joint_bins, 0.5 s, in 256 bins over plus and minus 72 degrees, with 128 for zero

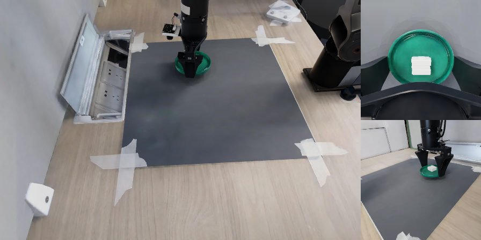R joints -12 106 -63 0 52 0, 323 -69 34, 1 0 -100, 22 98 0, 91. Camera 377 412 430, -2 -60 -80, -100 7 -2

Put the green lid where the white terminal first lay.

160 134 121 128 130 134 204
